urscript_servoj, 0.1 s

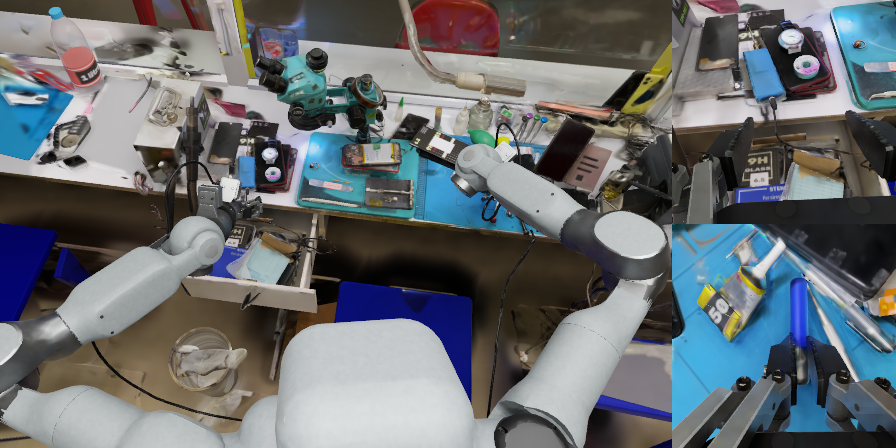R joints -148 -47 91 71 159 3 63, 649 -411 28, 29 -37 -88, -79 -62 0, 13. L joints -14 -27 60 -110 -103 23 -37, 609 216 126, 72 -15 -67, -21 -98 0, 69. Camera -38 30 1127, 49 -2 -87, -5 -100 0
servoj([-2.5834, -0.8224, 1.5942, 1.2468, 2.7782, 0.0447, 1.0918]) # right
rq_move(223) # right
servoj([-0.2493, -0.4675, 1.0437, -1.9172, -1.7999, 0.4030, -0.6537]) # left
rq_move(80) # left

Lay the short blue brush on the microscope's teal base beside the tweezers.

servoj([-2.5786, -0.7942, 1.6689, 1.2725, 2.7410, 0.0151, 1.1552]) # right
rq_move(255) # right
rq_move(76) # left
